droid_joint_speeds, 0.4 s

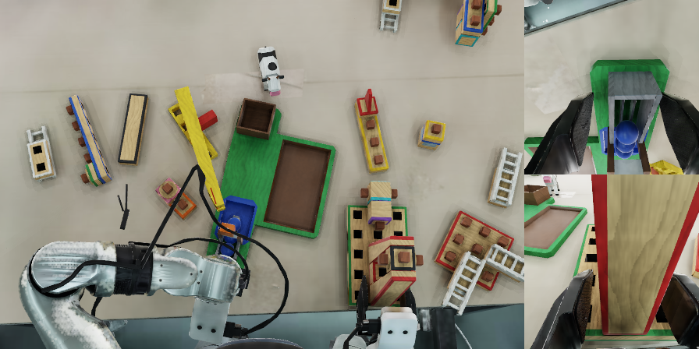R joints 47 -19 12 -37 11 -7 -10, 182 -180 47, 97 -5 -24, -5 -100 1, 52. L joints -92 52 -99 -31 25 -10 -66, 199 66 28, 15 0 -99, 23 97 4, 51. Camera 78 5 928, 31 -1 -95, -2 -100 0

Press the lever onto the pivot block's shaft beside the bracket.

[0.07, -0.02, 0.00, -0.07, 0.00, 0.00, 0.00, 0.35, -0.22, 0.15, 0.13, -0.16, -0.30, -0.04, -0.12, 0.37]
